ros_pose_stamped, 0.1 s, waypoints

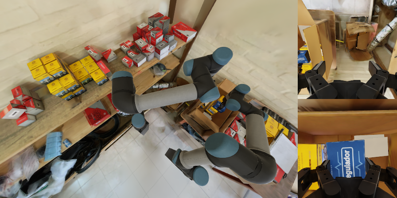R 604 -200 211, -1 -17 -98, -99 12 -1, 64. L 480 104 472, 24 -3 -97, 12 99 0, 85. Camera -56 142 1049, 30 25 -92, 65 -76 1
right_pose: {position: {x: 0.6043, y: -0.1999, z: 0.2108}, orientation: {x: 0.660, y: -0.746, z: 0.062, w: 0.060}}
right_gripper: {position: 0.0643}
left_pose: {position: {x: 0.4802, y: 0.1036, z: 0.4723}, orientation: {x: 0.060, y: 0.991, z: -0.007, w: 0.121}}
left_gripper: {position: 0.0849}

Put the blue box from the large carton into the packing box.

right_pose: {position: {x: 0.6032, y: -0.1993, z: 0.1754}, orientation: {x: 0.661, y: -0.745, z: 0.060, w: 0.064}}
right_gripper: {position: 0.0639}
left_pose: {position: {x: 0.4801, y: 0.1041, z: 0.4717}, orientation: {x: 0.057, y: 0.991, z: -0.004, w: 0.120}}
left_gripper: {position: 0.0850}
